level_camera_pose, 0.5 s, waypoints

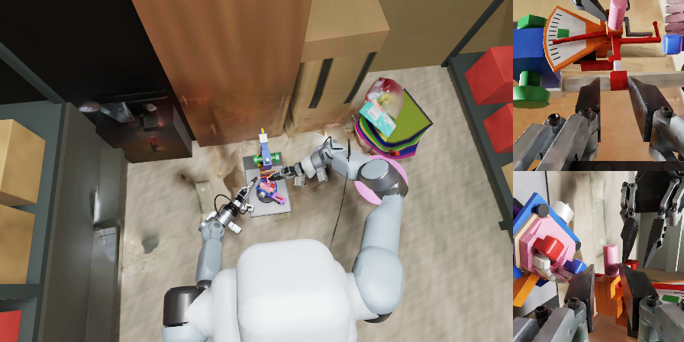R 47 1311 430, -86 48 -18, -47 -88 -10, 21. L -24 1309 427, 60 1 80, -4 100 2, 22. Camera 1493, -1 94 34, 100 1 0
R512828357414548482453412490021 L494827357560501580496600502022

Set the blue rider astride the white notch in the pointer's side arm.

R515825357414547481454412491021 L491827353560501580496600502023
